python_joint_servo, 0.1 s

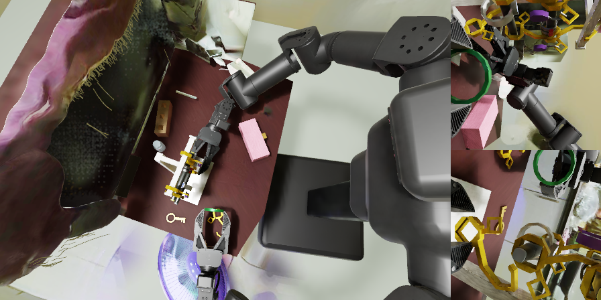R joints -39 -36 70 -65 -27 -33 30, 486 3 59, 26 93 -24, 93 -18 33, 35. L joints -27 49 -64 -68 59 -41 -66, 383 134 101, 8 -100 1, -100 -8 -1, 64. Camera 348 126 859, 4 -25 -97, -99 -17 0
right.servo_j([-0.676, -0.633, 1.223, -1.128, -0.465, -0.572, 0.523])
right.gripper.move(0.035)
left.servo_j([-0.477, 0.861, -1.108, -1.178, 1.023, -0.712, -1.160])
left.gripper.move(0.064)

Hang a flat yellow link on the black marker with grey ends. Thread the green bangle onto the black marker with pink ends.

right.servo_j([-0.687, -0.652, 1.225, -1.198, -0.463, -0.520, 0.504])
right.gripper.move(0.000)
left.gripper.move(0.023)
